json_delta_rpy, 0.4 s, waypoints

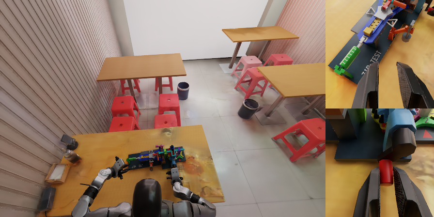R 261 -126 32, 85 8 -53, 9 -100 0, 13. L 266 163 165, 44 -65 -61, -82 -57 0, 19. Camera -74 -67 1085, 67 -2 -74, -6 -100 -3

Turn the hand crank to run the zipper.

{"right": {"position": {"x": 1.5, "y": 1.1, "z": 2.8}, "rotation": {"roll": 0.3, "pitch": -0.7, "yaw": 0.2}, "grip": 0.01}, "left": {"position": {"x": 0.8, "y": 0.7, "z": -0.2}, "rotation": {"roll": 0.1, "pitch": -0.5, "yaw": -0.6}}}
